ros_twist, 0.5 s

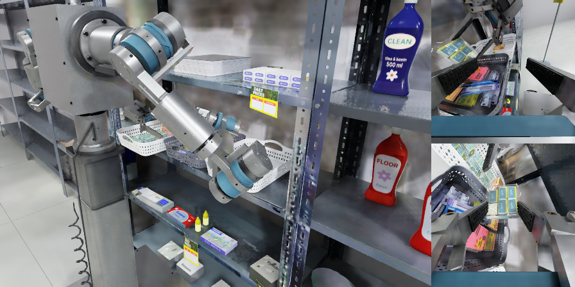R 423 -13 171, 47 82 -32, 44 9 89, 58. L 322 20 146, 34 -86 -37, -93 -26 -25, 93. Camera -352 -954 551, 65 67 -37, 72 -69 1

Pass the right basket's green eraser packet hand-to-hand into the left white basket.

right_twist: {linear: {x: 0.000, y: 0.000, z: 0.000}, angular: {x: 0.00, y: 0.00, z: 0.00}}
right_gripper: {position: 0.047}
left_twist: {linear: {x: 0.030, y: -0.012, z: -0.010}, angular: {x: 0.31, y: -0.60, z: 0.04}}
left_gripper: {position: 0.093}
